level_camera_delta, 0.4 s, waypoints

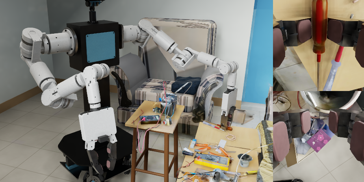R -143 800 1142, 13 97 -21, -86 0 -52, 42. L 625 947 1843, 0 100 0, -66 0 -75, 23. Base. Camera 956, 0 34 94, 100 0 0

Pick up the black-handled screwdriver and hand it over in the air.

R500500500500500500501 L500498500500500500523 B500500500
